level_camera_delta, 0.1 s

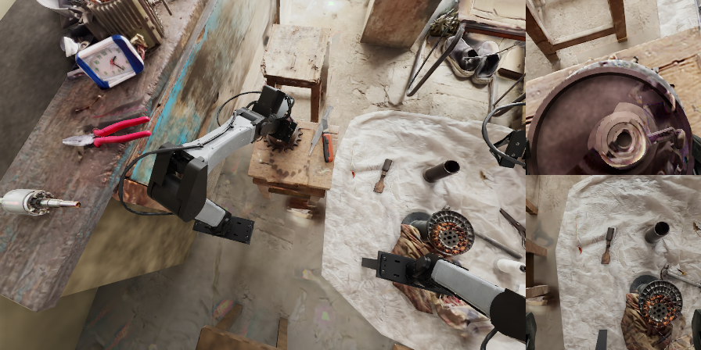R 483 476 184, 13 87 47, 97 -2 -23, 98. L -18 695 405, 27 85 45, 85 1 -52, 92. Camera 786, -10 95 31, 99 11 0

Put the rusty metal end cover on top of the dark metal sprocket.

R500500500 L503499502503501498459
